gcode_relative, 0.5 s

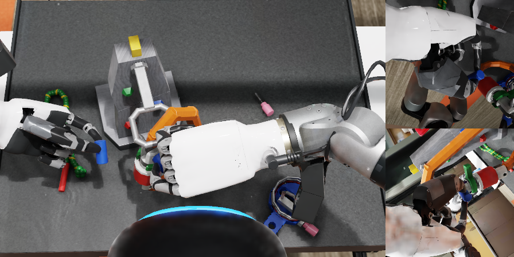R 257 33 201, 34 62 -71, -63 71 33, 14, tips 5 87 180, -5 118 177, -14 82 116, -32 84 115, -51 89 116. L 294 120 167, -33 -94 -9, -58 13 81, 14, tips -3 -83 181, -12 -115 177, -21 -81 116, -38 -83 114, -56 -87 113. Camera 2 17 861, 42 -3 -91, -1 -100 3

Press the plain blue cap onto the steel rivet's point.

T1 G91 G1 X0.0 Y0.0 Z0.0 A0.0 B0.0 C0.0 S0.0
T2 G91 G1 X12.7 Y-14.8 Z17.3 A-8.2 B14.3 C9.9 S0.0
